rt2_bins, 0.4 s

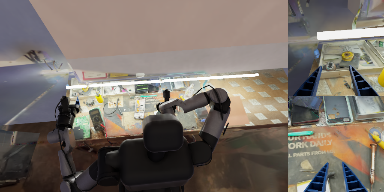R 370 -128 40, 57 -10 -82, -9 -99 6, 27. L 434 476 130, 96 -1 -27, -3 -100 -5, 52. Camera -122 40 1145, 46 -2 -89, -9 -100 -2

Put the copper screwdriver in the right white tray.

0 114 74 137 115 121 80 185 128 128 128 128 128 128 124
